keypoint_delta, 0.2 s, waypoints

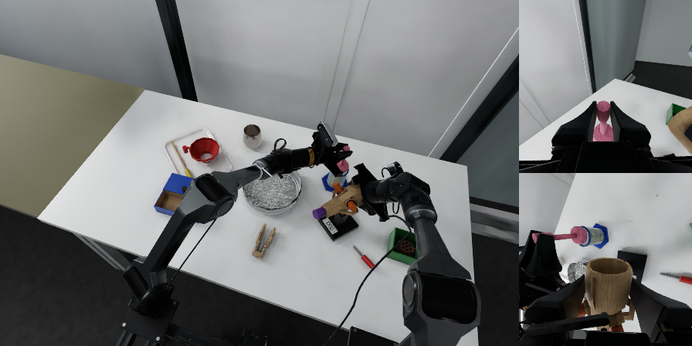R 281 759 462, -23 87 45, 41 50 -76, 64. L 265 739 610, 92 21 34, 33 5 -94, 21. Camera 928, 0 82 58, 100 1 0

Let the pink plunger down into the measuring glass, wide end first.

R500500500505506491496494510 L500526500494509510503511485
